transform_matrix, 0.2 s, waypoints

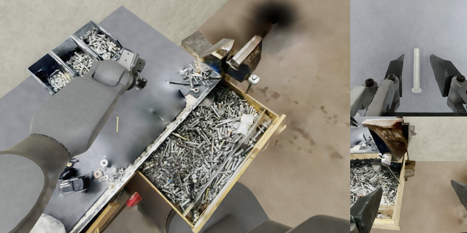R 303 -570 227, 72 40 -57, 49 -87 -1, 88. L 690 21 27, 39 -33 -86, -80 -59 -14, 34. Camera 271 92 713, 29 -16 -94, -48 -88 0
right matrix: 0.500 0.489 0.715 0.303 0.274 -0.872 0.405 -0.570 0.822 -0.007 -0.570 0.227; gripper: 0.088
left matrix: 0.456 -0.798 0.395 0.690 -0.738 -0.587 -0.333 0.021 0.497 -0.139 -0.856 0.027; gripper: 0.034

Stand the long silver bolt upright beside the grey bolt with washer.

left matrix: 0.451 -0.802 0.392 0.691 -0.742 -0.581 -0.336 0.022 0.497 -0.139 -0.856 0.019; gripper: 0.020
